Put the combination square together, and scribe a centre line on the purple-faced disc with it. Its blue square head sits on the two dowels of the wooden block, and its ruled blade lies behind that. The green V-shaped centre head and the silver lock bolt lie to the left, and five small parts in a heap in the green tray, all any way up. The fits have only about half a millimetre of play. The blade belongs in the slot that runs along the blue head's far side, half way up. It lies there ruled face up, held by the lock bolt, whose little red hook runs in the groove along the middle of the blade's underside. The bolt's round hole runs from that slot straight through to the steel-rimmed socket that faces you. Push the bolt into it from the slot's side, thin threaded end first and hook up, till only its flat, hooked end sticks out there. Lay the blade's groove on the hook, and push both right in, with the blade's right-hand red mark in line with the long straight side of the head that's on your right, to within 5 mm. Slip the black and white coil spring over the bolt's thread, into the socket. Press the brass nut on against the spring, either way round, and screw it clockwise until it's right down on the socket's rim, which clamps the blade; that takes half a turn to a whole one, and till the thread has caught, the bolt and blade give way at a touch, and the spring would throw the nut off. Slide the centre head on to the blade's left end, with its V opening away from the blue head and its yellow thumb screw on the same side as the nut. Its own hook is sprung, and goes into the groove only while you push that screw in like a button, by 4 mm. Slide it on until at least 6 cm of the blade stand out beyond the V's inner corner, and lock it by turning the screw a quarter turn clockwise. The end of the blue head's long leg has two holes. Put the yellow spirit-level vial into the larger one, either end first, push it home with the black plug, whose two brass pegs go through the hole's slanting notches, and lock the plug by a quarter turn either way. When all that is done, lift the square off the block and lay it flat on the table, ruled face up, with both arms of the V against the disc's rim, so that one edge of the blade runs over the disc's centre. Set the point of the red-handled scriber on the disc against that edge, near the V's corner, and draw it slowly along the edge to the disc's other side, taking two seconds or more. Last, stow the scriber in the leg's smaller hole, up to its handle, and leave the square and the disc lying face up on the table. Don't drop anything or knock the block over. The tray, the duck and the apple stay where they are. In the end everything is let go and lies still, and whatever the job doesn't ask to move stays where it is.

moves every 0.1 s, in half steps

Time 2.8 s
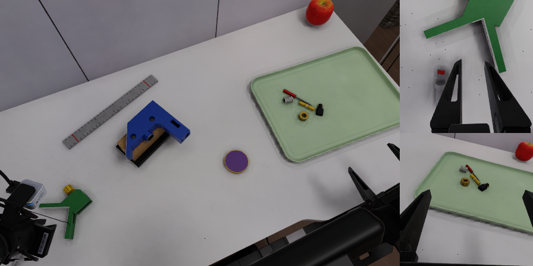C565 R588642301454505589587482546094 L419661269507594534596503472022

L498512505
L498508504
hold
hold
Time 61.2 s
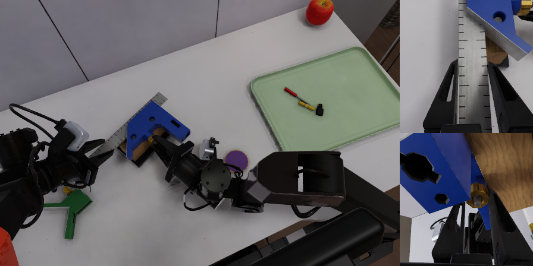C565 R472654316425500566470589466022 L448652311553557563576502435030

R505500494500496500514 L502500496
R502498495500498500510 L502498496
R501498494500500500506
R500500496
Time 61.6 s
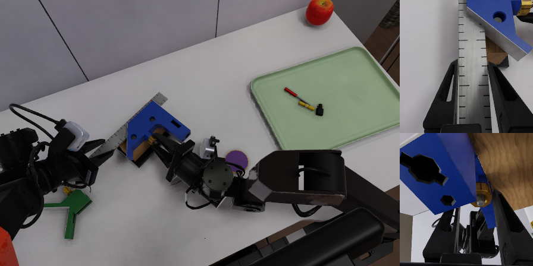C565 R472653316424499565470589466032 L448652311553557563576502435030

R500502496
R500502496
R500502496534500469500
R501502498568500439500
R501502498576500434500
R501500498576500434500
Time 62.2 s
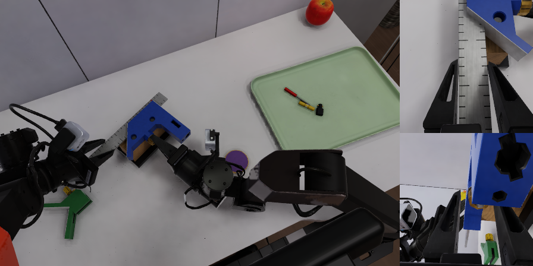C565 R472653316425499566511598514032 L448652311553557563576502435030

R501502498575500433500
R499504497575500433500
R499502497576500434500
R499502497576500434500
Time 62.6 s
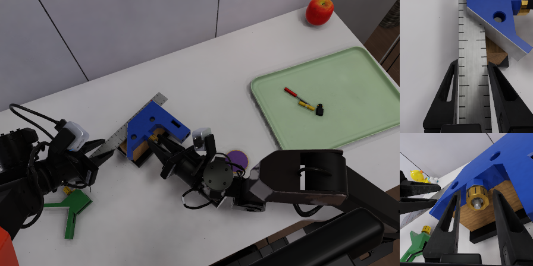C565 R473652316424499565553558562032 L448652311553557563576502435030

R499504497575500433500
R499504497576500431500
R499504497576502434500
R500500500576500434500
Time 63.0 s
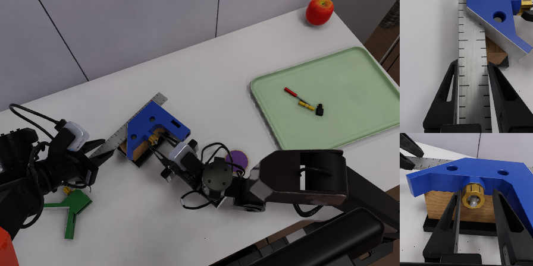C565 R473652316425499566565483574032 L448652311553557563576502435030

R499502497542500462476
R499502497508500493476
R502502501500502500487
R500502500500500500487
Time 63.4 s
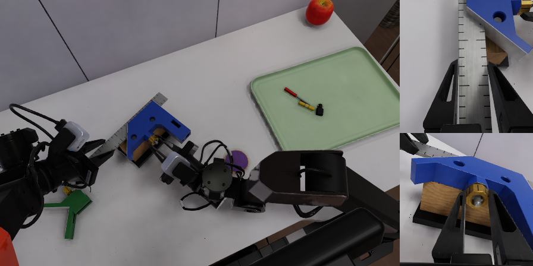C565 R472652316424500565562468572022 L448652311553557562576501435030

R500500500500500500487
R500500500
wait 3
R500500500466500531490
R500500500430500561490
R500500500421500567490
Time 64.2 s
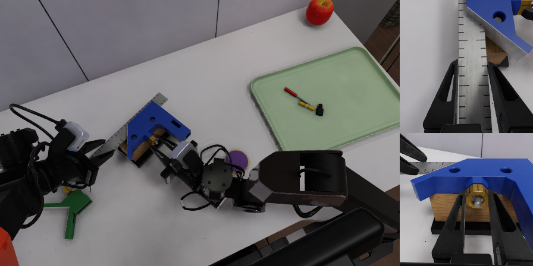C565 R472653316424499565565511575022 L448652311553557562576501435030

R500500500422500565490
R500500500500500500490
R500500500500500500490
R500502500479500517490
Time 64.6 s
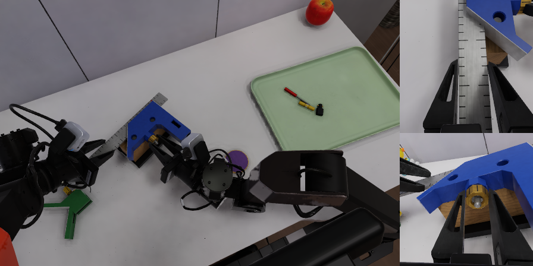C565 R472652316425499566561536571023 L448652311553557562576501435030

R500502500490500508490
hold
hold
R500500500497500501514 L500500500500500500517
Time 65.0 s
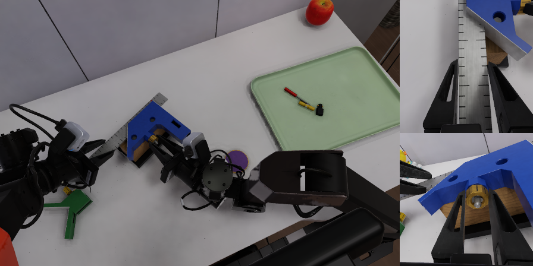C565 R472652316425499566560539570024 L449652310553557562575501434032

R500500500497500501511 L500500500500500500517
R498502499500500500507 L497500501500500500512
L490498507
L490498507
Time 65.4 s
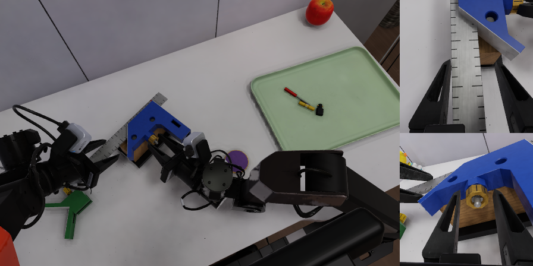C565 R473652316425499566560540569033 L450653309555557561574499433045

L491498505
L494498504
L494498504
L497498503
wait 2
R524502480500498491500 L493474492502500501537
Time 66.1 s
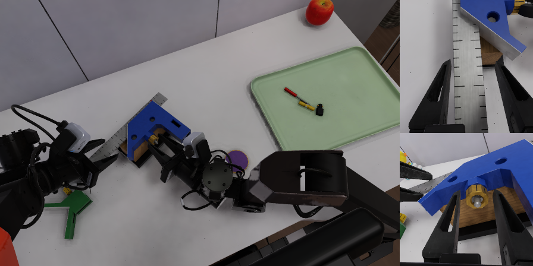C565 R473653316425500566561539569033 L449652309555557561575499433052

R547502460499498484500 L485448484502500501537
R555498446498498481500 L481430480504498502524
R561488462495494478500 L469438472507500508506
R569488479495492473500 L456452462511502514500
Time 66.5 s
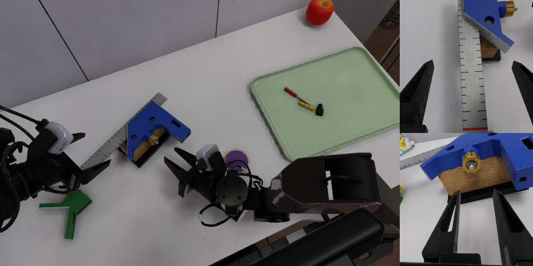C565 R484655308424514564565530570033 L444642305552558562574505433082

R561480493497494479500 L458468467508500512500
R562476504497496483500 L461484465505498509500
R570480510496496480500 L461498460503500508500
R579482514496496480500 L457504454499500506500
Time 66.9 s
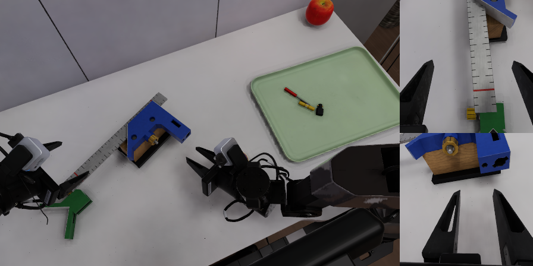C565 R496654308425528560566522572033 L435639298548560564573513433082

R552480511498498490500 L475504469
R551482513498498490500 L475514469
R563490516498496486500 L471522463496500500500
R577486524497498483500 L463532452491498500500
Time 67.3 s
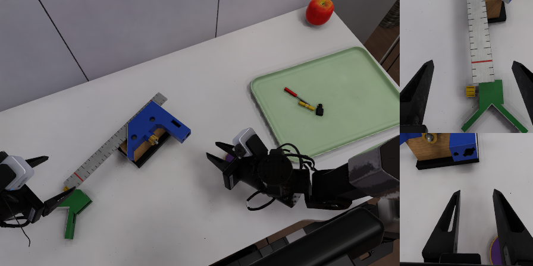C565 R508653310427537558566517573033 L429641290547561564573514433082

R552482517497498492500 L479524468494500499500
R550480516499498493500 L482532472492500494500
R562488519499496488500 L483542466490502493500
R576490526498498486500 L476552461486498492500
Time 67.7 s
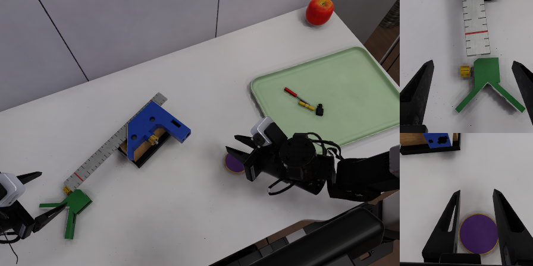C565 R519651314429545555565512575033 L424647284548563561572511432082

R551484519499500493500 L487538474490498493500
R550484521499500493491 L504542491491500491500
R560486523499496488491 L515552500491502491500
R572484531497500488495 L521564503490502489500
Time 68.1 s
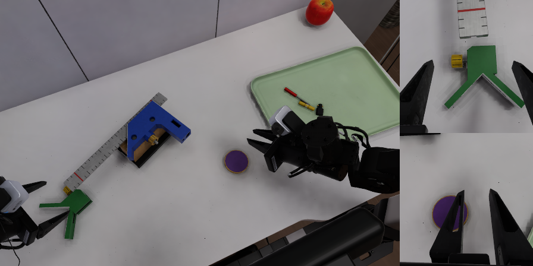C565 R530651318433553552565507576024 L424656282551564558573504432082

R547482522 L515544500491502491500
R546484523501500494500 L510522498494502495500
R557492524500496487500 L504506500
R571492532498500486500 L503502499
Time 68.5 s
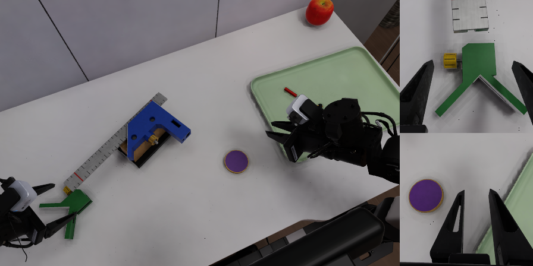C565 R541650322437559550563503577024 L425660282553564555572500431082

R546486523499500493500
R548490524499502493500
R558494527497498488500
R572496535497500483500
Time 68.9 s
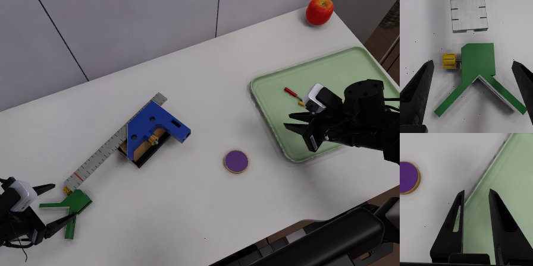C565 R552650327441565547561499579024 L425660282553564555572499431082

R546492525500500491500
R546498525498500490500
R557506530497496483500
R569508541494500480500
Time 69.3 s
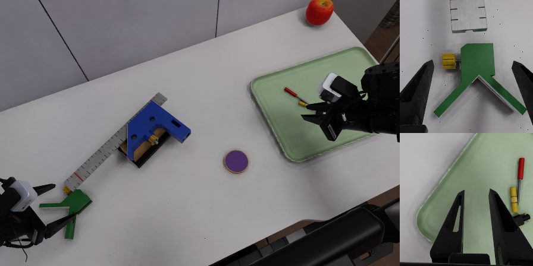C565 R563649332447571546559492581024 L426660282553564555572499431082

R543508526495502487500
R540514527494502484500
R545520527494496480500
R545520532494498480500
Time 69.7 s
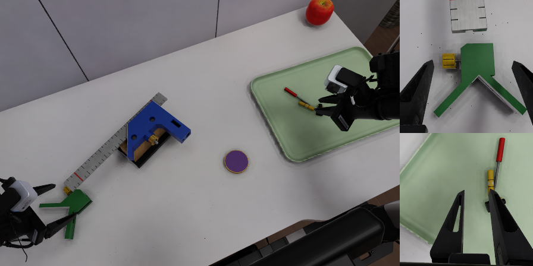C565 R571652337455579543556487582024 L426660282553564555572499431082

R532518521493500486500
R516522514494500489500
R508526510496498489500
R503526508497496492500
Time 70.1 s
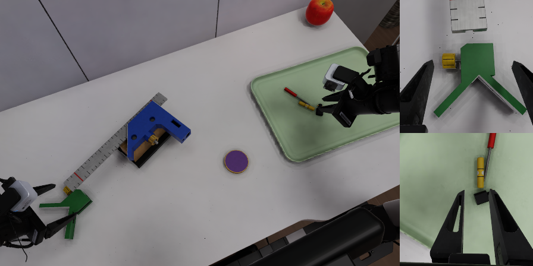C565 R575656340462583540554485583024 L426660282553564555572499431082

R501522507498498495500
R501518507498500495500
R500518504498498495500
R498518504498496495500
